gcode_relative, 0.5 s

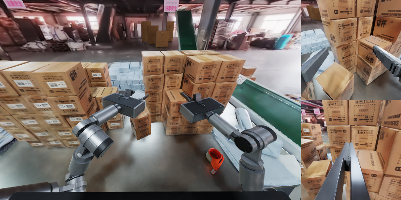R 598 -174 462, 94 34 -4, 34 -94 0, 0. L 596 53 462, 88 -42 -21, -43 -90 1, 76. Base. Head 0 36. Camera 141 -1 754, 81 0 -58, 0 -100 0

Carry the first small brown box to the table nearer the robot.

T2 G91 G1 X0.0 Y0.0 Z0.0 A0.0 B0.0 C0.0 S76.0
M100 (base) -6.7 6.4 2.9
